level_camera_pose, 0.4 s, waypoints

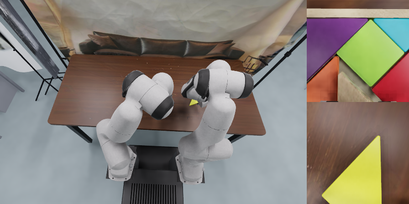R 356 1084 620, 1 100 0, 33 0 -94, 78. L 76 1091 577, -4 100 -2, -86 -2 51, 32. Camera 1125, 2 88 48, 100 -2 0
R589771405501600500533500406078 L519773394496600498414498551032

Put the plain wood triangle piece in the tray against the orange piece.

R590776408500600501533501406078 L519775395499600498414500551029
